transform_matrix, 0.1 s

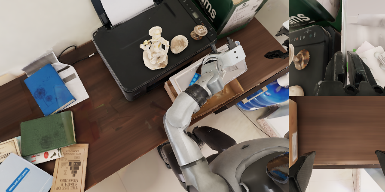R 280 -374 173, 37 -4 -93, 11 -99 8, 81. L 359 -149 184, 46 -64 -62, -85 -11 -52, 6. Camera 165 225 763, 26 -11 -96, -42 -91 -1
right matrix: 0.923 0.107 0.369 0.280 0.131 -0.991 -0.039 -0.374 0.361 0.085 -0.929 0.173; gripper: 0.081
left matrix: -0.265 -0.850 0.456 0.359 -0.762 -0.106 -0.639 -0.149 0.591 -0.517 -0.619 0.184; gripper: 0.006

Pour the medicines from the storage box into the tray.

right matrix: 0.923 0.107 0.369 0.280 0.130 -0.991 -0.039 -0.374 0.361 0.084 -0.929 0.173
left matrix: -0.398 -0.707 0.585 0.357 -0.775 -0.082 -0.627 -0.152 0.491 -0.703 -0.515 0.202; gripper: 0.000
